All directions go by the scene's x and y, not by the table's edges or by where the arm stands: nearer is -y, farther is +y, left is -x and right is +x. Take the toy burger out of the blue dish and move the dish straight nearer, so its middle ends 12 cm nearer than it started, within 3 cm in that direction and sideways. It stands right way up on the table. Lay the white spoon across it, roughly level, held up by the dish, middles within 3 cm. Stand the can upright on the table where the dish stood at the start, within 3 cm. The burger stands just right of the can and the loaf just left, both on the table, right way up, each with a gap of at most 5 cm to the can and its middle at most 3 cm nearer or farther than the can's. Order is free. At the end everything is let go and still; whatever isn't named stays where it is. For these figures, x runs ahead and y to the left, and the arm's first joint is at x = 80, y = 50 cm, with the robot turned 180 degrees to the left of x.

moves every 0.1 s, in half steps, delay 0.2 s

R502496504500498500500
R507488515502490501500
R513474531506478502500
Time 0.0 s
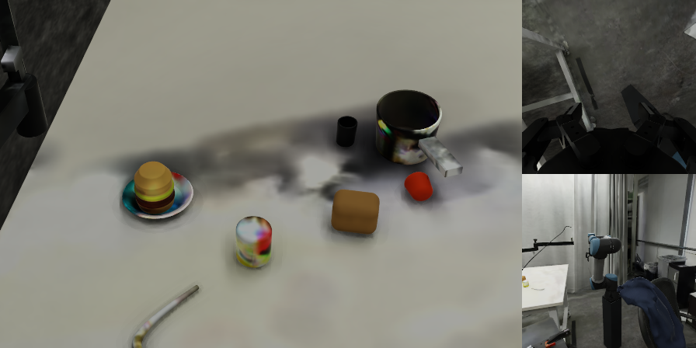C542 R544662263502600501461501408085

R520458548510466502500
R525444566514456505500
R527434580517448504500
R527426597518440505500
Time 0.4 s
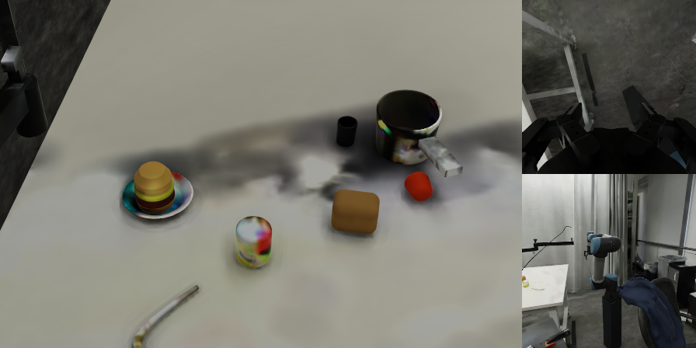C542 R548655270500600506478506403085

R526420609522432503500
R523416624524426504500
R516414631528424502500
R508412642529422503500
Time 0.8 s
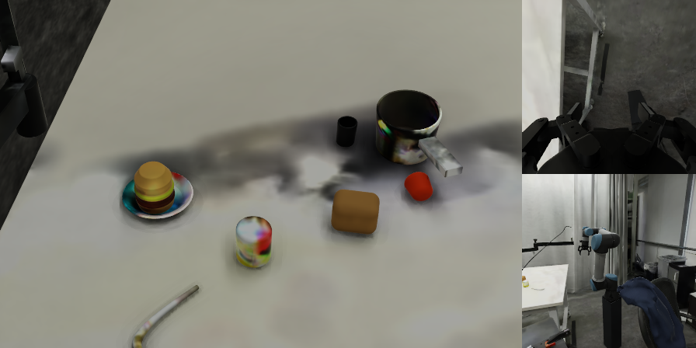C542 R553640289493598518519519404085

R500412646530420502500
R492416651532420500500
R482420651533422499500
R470426650534424500500
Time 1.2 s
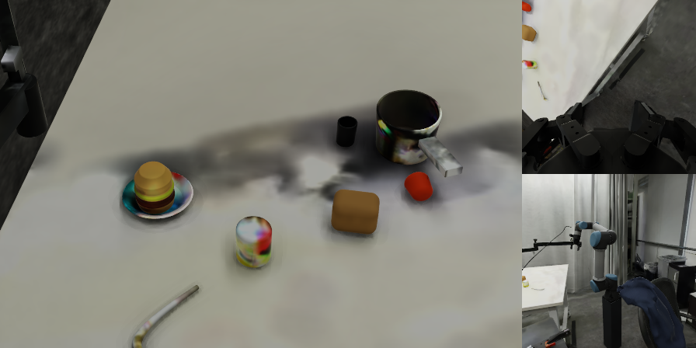C542 R554624315480594529561535429085

R462432644534428500500
R455438637533432501500
R452446628532438500500
R450454616530444499500
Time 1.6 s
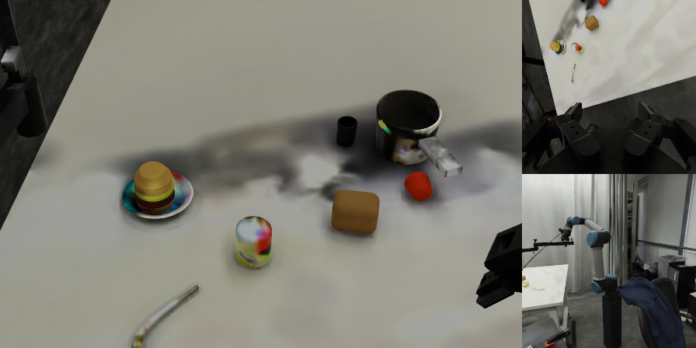C542 R548610341466587537585545473085

R449462601529452501500
R452470586524458500500
R459478569520466502500
R469486551514476500500
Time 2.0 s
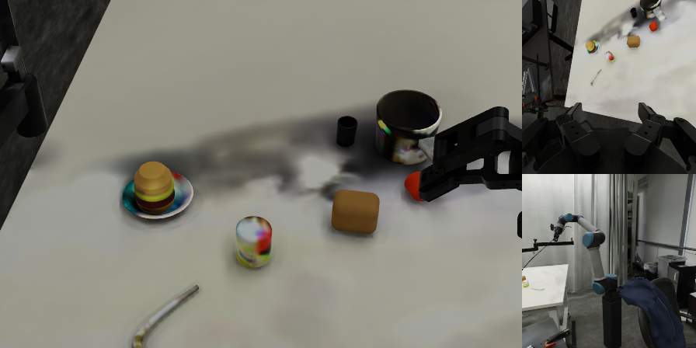C542 R538601362453579539588546513085

R478492531509486501500
R490498515504494501500
R497502505
R499504502
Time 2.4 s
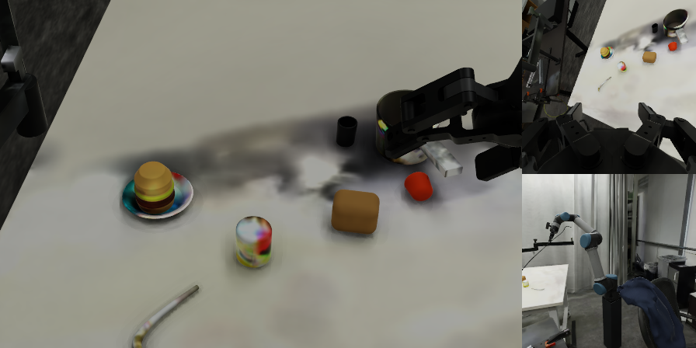C542 R534599367450577539587545523085

R499504502
hold
hold
hold
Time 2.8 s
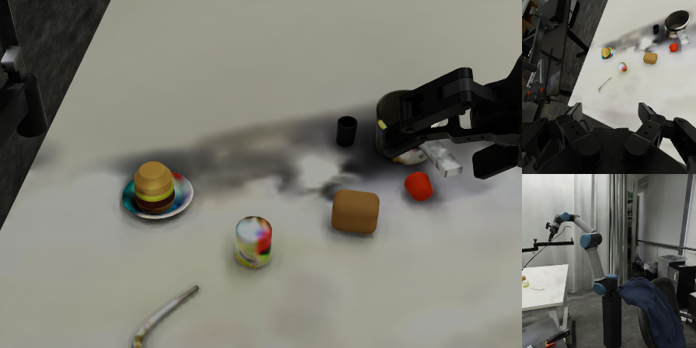C542 R534600367450577539586545523085

R498508506498498499500
R493524527498494496500
R485546556497488490500
R474572586498482486500
R461592612497476480500
R443610631499472477500
R422620646500470473500
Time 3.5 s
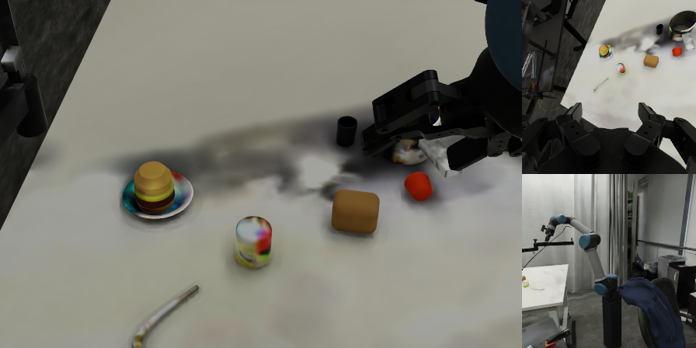C542 R530611381452581533587538531085

R400630652502470472500
R381634656505470472500
R364634649507470473500
R351628635508472474500
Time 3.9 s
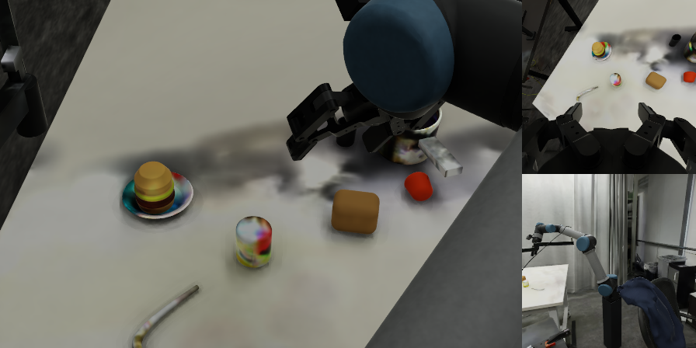C542 R513633408462589526585522548085

R347618617509476477500
R355604596508480481500
R371588576509482484500
R399568554506486487500
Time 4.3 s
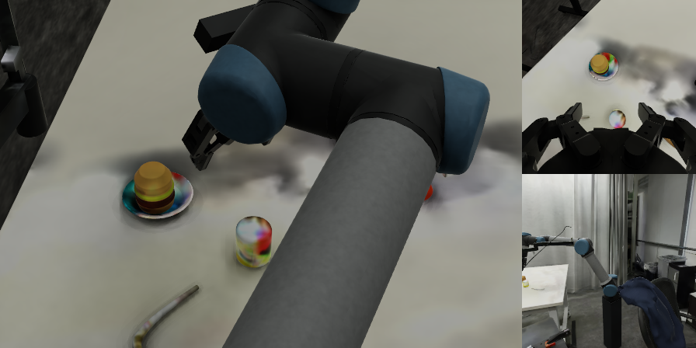C542 R483656433472592527577505564085

R437544531503492492500
R472522512
R493510503
hold
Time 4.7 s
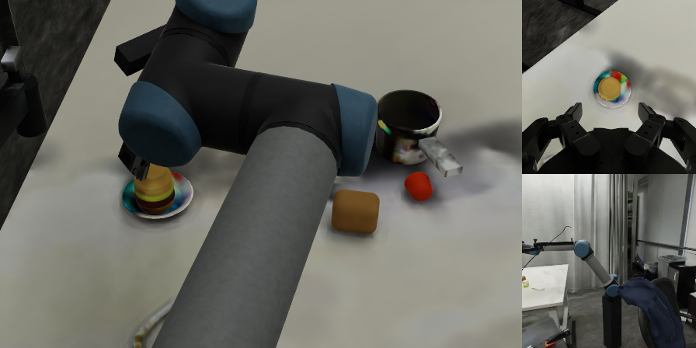C542 R472663438474593527574501568085

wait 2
R497508505
R490516510
R487522515
R487522515
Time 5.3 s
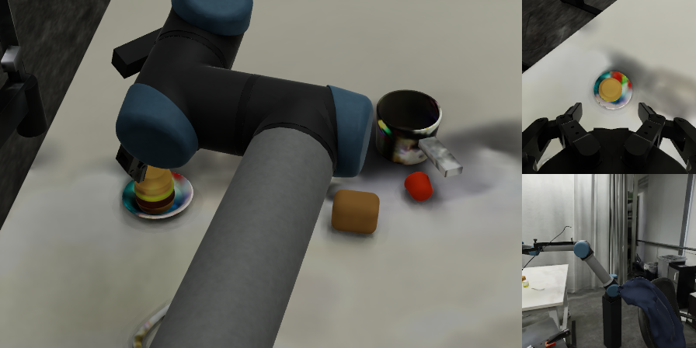C542 R471664439475593527574501567085

R488522514
R489522512
R490524510
R493526510
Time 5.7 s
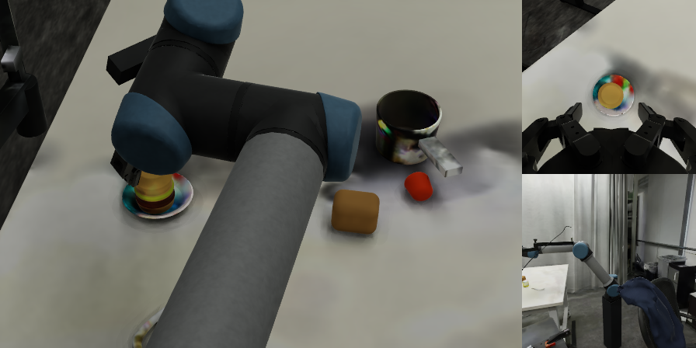C542 R469668441475593527574501567085

R493528507
R493528507
R493530507
R493530507
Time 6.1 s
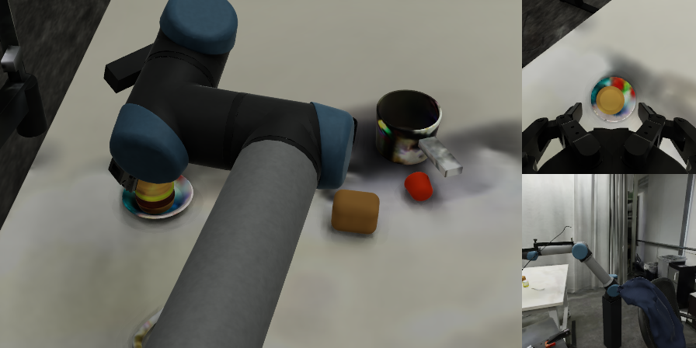C542 R468672443475593527574500567085

R493530507
R493528507
R497520505
R496516502
